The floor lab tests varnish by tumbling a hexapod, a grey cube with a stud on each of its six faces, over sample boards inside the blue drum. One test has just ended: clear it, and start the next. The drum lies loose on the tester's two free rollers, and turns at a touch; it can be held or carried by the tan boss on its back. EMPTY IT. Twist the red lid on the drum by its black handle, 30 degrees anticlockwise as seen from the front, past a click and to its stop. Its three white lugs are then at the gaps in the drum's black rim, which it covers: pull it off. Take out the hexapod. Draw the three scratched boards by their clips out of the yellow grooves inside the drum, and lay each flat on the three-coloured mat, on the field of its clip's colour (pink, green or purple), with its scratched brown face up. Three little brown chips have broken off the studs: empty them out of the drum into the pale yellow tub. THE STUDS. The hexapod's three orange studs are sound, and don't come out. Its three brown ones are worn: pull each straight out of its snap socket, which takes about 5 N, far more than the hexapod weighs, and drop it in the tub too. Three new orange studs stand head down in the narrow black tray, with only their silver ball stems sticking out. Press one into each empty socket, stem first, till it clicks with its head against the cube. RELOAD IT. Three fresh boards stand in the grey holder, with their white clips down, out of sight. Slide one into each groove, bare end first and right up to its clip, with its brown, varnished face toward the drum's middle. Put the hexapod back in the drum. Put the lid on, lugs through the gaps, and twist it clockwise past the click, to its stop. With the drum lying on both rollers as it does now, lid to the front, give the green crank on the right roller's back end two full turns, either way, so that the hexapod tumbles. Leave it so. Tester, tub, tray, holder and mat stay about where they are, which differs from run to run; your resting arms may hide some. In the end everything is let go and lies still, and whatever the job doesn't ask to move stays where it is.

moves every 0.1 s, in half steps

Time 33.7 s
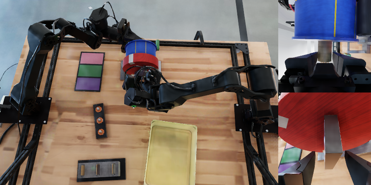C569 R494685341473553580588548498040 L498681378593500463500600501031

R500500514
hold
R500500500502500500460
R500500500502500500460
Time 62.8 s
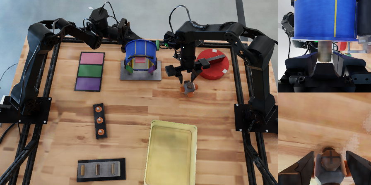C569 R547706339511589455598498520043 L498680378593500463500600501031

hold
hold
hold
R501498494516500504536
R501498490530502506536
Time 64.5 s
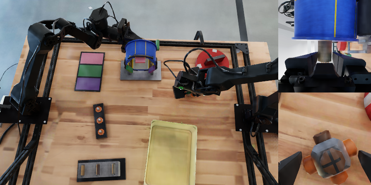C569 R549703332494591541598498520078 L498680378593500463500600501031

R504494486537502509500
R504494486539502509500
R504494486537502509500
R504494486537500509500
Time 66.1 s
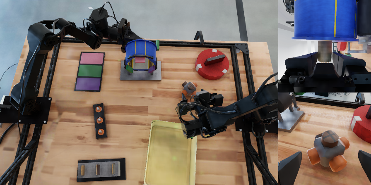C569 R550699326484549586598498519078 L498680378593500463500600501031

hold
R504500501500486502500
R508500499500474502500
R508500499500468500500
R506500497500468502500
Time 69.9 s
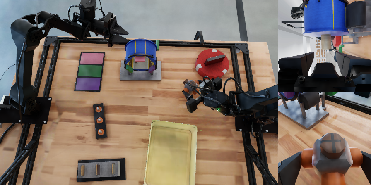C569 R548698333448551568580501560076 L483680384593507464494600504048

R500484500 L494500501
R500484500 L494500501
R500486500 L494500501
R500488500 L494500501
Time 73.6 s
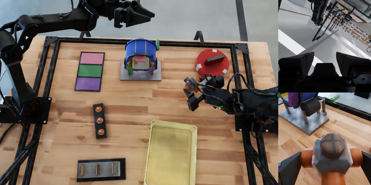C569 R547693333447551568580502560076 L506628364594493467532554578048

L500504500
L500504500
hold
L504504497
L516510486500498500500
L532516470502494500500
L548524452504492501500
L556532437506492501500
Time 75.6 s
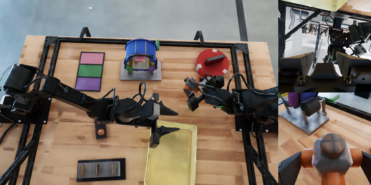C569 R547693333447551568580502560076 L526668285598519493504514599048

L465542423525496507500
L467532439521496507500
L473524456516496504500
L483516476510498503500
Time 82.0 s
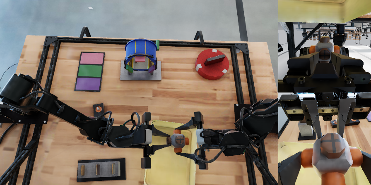C569 R523675272410543504505501600076 L519674273597523498502500600025

R508500499
R516500500
R520502501
R520502499
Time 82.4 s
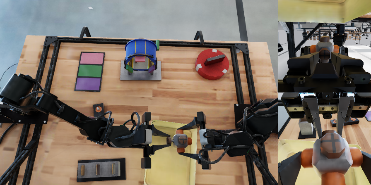C569 R526675272410543504504501600076 L519674272597523498502500600025

R520502501
R520502501
R516510500501500496490 L500502500500500512490
R510516499499500490490 L500508500501500526490
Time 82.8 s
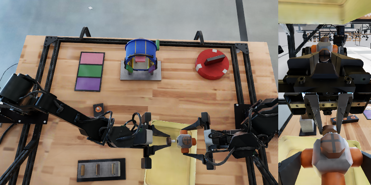C569 R529676272411545504504500600076 L519675272596529498502499600025

R506522501500500486490 L500506500500500532490
R502524498500500486490 L498506498500500532490
R502528498500500484490 L498502498502500518490
R502526500498498484490
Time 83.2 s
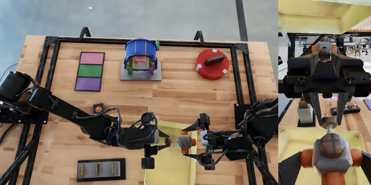C569 R530681272416554504505500600076 L519676272589545498502499600025

R500516500499498490490
R500514500499500490490
R500516498499500490490
R500516500499500490490
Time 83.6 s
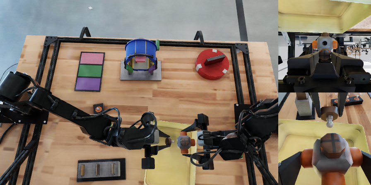C569 R530684272420560503504501600076 L519676272589545498502499600025

R502516498499500490490
R502514500499500490490
R502514500499500492490
R500512500499500494490
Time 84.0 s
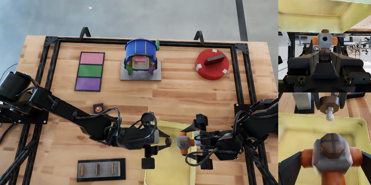C569 R531687272424564503504501600076 L519676272589545498502499600025

R500510500501500494490
R500510500501500494490
R500510500499500494490
R500508498499500494490
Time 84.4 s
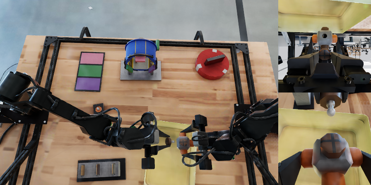C569 R531689272426568503504501600076 L519676272589545498502499600025

R502508498
R502508500501500494490
R502508502501500494490
R500508500499500494490
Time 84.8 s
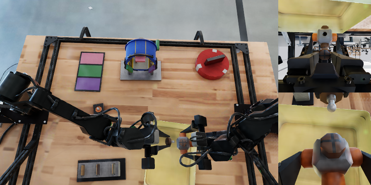C569 R531690272429570503504500600076 L519676272589545498502499600025

R500510500
R500508500499500494490
R502510500501500494490
R500508500501500494490
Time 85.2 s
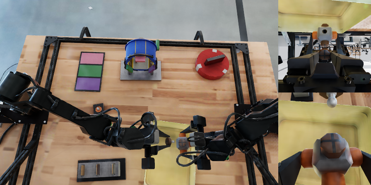C569 R531692271431573503504500600076 L519676272589545498502499600025

R500506500
hold
hold
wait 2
L502500500500500500522
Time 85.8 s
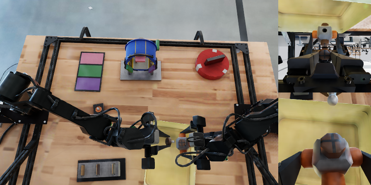C569 R531692272432574503504500600076 L519676272589545498502499600025

L502500500500500500522
L500502500500500500520
hold
hold
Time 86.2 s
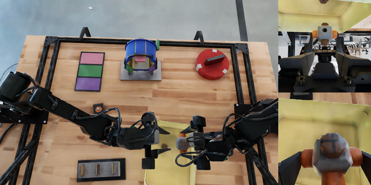C569 R531692272432574503504500600076 L519676272590544498502499600046

hold
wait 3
R492496501
R486492502
R480488501
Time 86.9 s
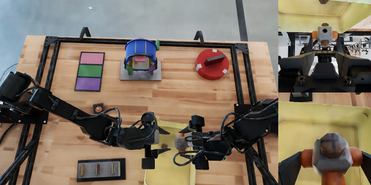C569 R530691272432574503505501600076 L519676272590545498502499600046

R480486499
R480486499
R478486501
R478488501
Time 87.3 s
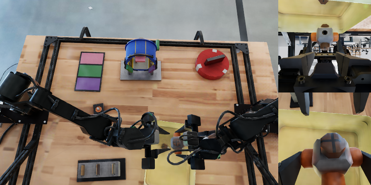C569 R526689272433574503505501600076 L519676272589545498502499600046

R480488499
R480486499
R480486501
R480488501
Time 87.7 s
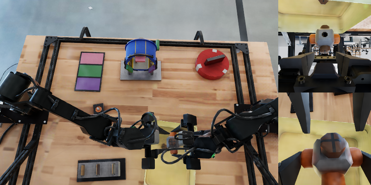C569 R522687272433574503505501600076 L519676272589545498502499600046

R480488501
R480488499
R480486499
R488492500
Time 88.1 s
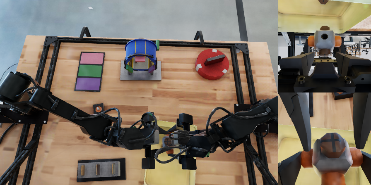C569 R518685272433574503505501600076 L519676272589545498502499600046

R494496499
L500500500500500500460
L500500500500500500460
L500500500500500500466
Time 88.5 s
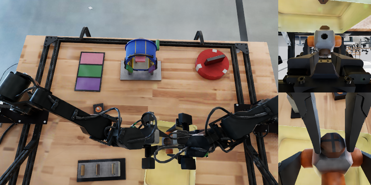C569 R518685272433574503505501600076 L519676272590545498502499600025

L500500500500500500476
L500500500500500500477
L500500500500500500477
R502506500
R504514501
R506520499
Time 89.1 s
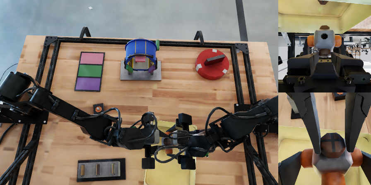C569 R518685272432573502505501600076 L519677272589545498502499600025

R508524501
R510526501
R510526499
R508510499501500508490 L500498500498500486490
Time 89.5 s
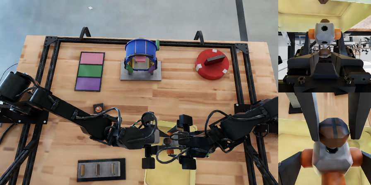C569 R519690272432573503504500600076 L519676272590543498502499600025

R508494499500502516490 L500498500498500469490
R510482499501502520490 L498498500499500462490
R510476499501500522490 L498500500499500462490
R512478502501500522490 L500500502499500462490
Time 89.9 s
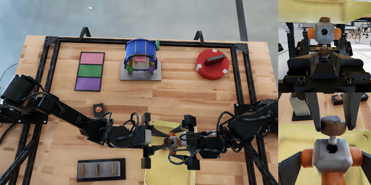C569 R521687272423563503505500600076 L520674272598518498502500600025

R512476500501500524490 L500500500499500462490
R510476499501500524490 L498502500501500464490
R510474499501502524490 L496506499500500466490
R510470499499502524490 L496510499501500480490
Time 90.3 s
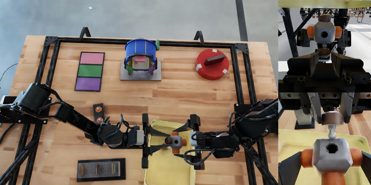C569 R523683272414551504504500600076 L519672272600490498502501600025

R510470499499500524490 L498512500
R508470501501500524490 L500512500
R508470501501500524490 L500512502
R504476501498502518490 L500514500
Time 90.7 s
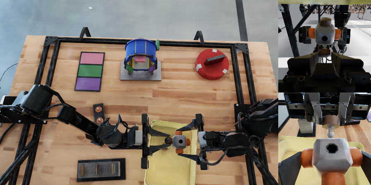C569 R525679272408538504503499600076 L519671272599488497503501600025

R502476500498502516490 L500516500
R502474500498502518490 L500512502
R506478499498500518490 L500508502
R506480499500500516490 L498510500
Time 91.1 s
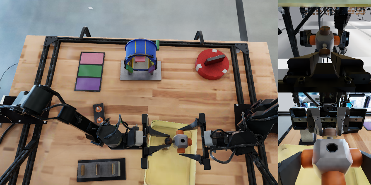C569 R526675271404528504504500600076 L519672272599489497503500600025

R504480501500502514490 L498514500
R504482502500502514490 L500510500
R506490503501500510490
R506492499501500508490
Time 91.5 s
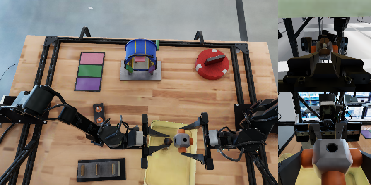C569 R526671272402518504504501600076 L519675272600492497502499600025

R504492501499500508490
R504494501499500508490
R504494501501500508490
R504494499501500508490
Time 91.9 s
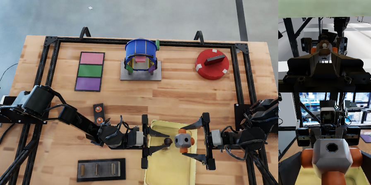C569 R527669271401512504504501600076 L519675272600492497503499600025

R504496501501500506490
R504496502501500506490
R506496501501500506490
R506494501501500506490
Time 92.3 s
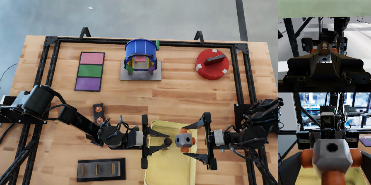C569 R527668271400507504504501600076 L519675272600492497503499600025

R504494501501500508490
R504496501501500508490
R504494501499500506490
R504496501499500504490
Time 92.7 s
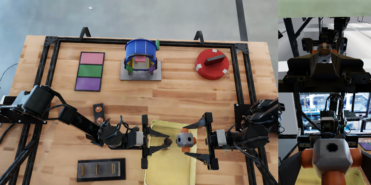C569 R528666272400502504504501600076 L519675272600492497503499600025

hold
hold
hold
hold
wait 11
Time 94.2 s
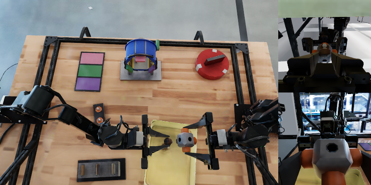C569 R528666272400502504504501600076 L519675272600492497503499600025

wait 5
L500502500500500500523
L500500500500500500522
L500500500500500500519
hold
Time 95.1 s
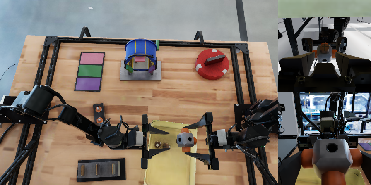C569 R528666272400502504504501600076 L519675272600492497502499600045

hold
hold
hold
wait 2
R490502501503502506490
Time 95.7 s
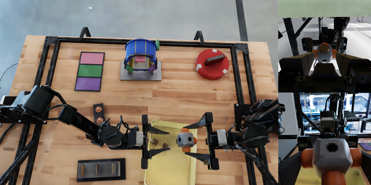C569 R528667272400502504504501600076 L519675272600492497502499600045

R480500499502502512490
R476498501503502510490
R476496499501500506490
R474500501
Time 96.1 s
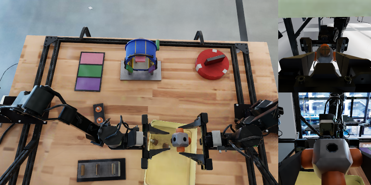C569 R523667272400496505505500600076 L519675272600492497502499600045

R474500501
R476500501
R476500499
R484500500
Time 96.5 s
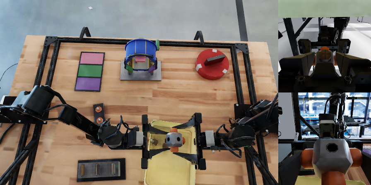C569 R519667272400496505505499600076 L519675272600492497502499600045

R494500499
L500500500500500500460
L500500500500500500460
L500500500500500500467
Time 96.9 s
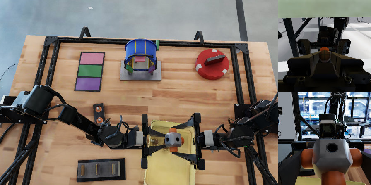C569 R518667272400496505505499600076 L519675272600492498502499600025

L500500500500500500477
L500500500500500500477
L500500500500500500477
R504492501
R508486499
R506490499
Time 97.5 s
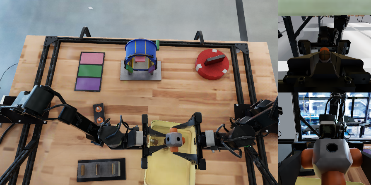C569 R519666272400496505505499600076 L519674272600491498502499600025

R506490501 L500504500
R508488501 L500504500
R508488499
R508488499
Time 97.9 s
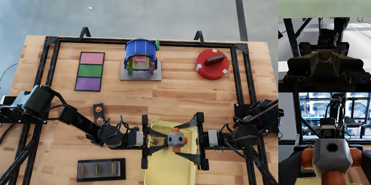C569 R520663272400496505505500600076 L519675272600492497503499600025

R508488501
R508490501
R504494501
R506496501
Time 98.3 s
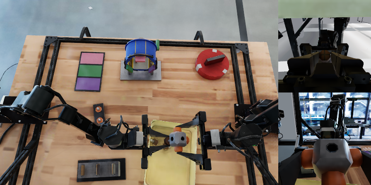C569 R521662272400496505505500600076 L519675272600492497503499600025

R508496501
R510498501
R508498501
R508500501
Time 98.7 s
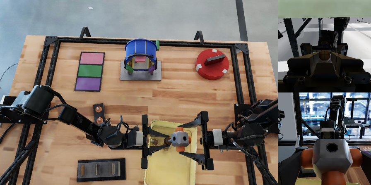C569 R523661272400496505505500600076 L519675272600492497503499600025

R508498501
R508500501
R508498501
R508500501
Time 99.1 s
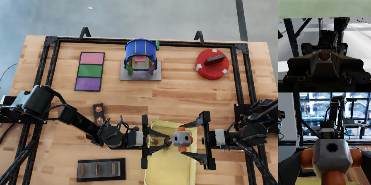C569 R524661272400496505505500600076 L519675272600492497503499600025

R508498499
R508498499
R508498501
R508500501
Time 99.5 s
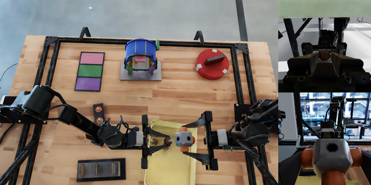C569 R526661271400496505505500600076 L519675272600492497503499600025

R504500501
hold
hold
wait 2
L500502500500500500527
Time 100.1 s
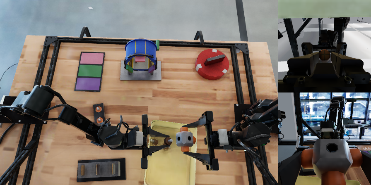C569 R526661271400495505505500600076 L519675272600492497503499600026

L500500500500500500527
L500500500500500500523
L500500500500500500505
hold
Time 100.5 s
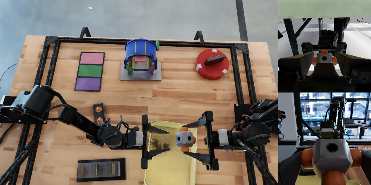C569 R526661271400495505505500600076 L519675272600492497503499600050

hold
hold
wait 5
L501484506498502500500
L501446524496508498500
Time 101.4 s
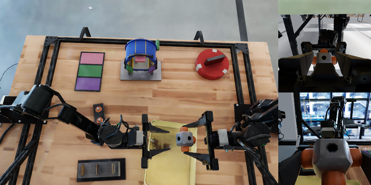C569 R526661272400495505505500600076 L519673273600492497503500600050

L494404546495516495500
L485384555495522493500
L476392549497520494500
L478428533499514496500
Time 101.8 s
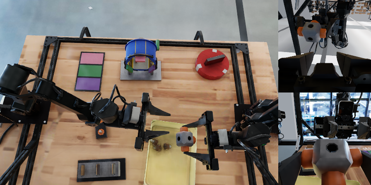C569 R526661272400495505505500600076 L517651283598487484516503599050

L486472512498506498500
L496496499
hold
hold
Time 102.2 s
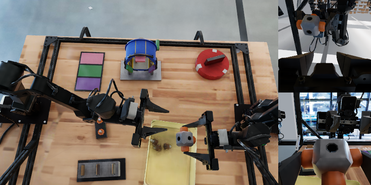C569 R526661272400495505505500600076 L516649284598486483518504598050

hold
L503500504
L508498517496502503500
L514496534487504504500
L520494551481506508500
L524488568477508509500
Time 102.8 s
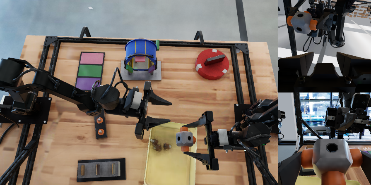C569 R526661272400495505505500600076 L519649292598488482520514597050

L525488586472510513500
L521482602466510512500
L516482613462510515500
L506480626458512517500
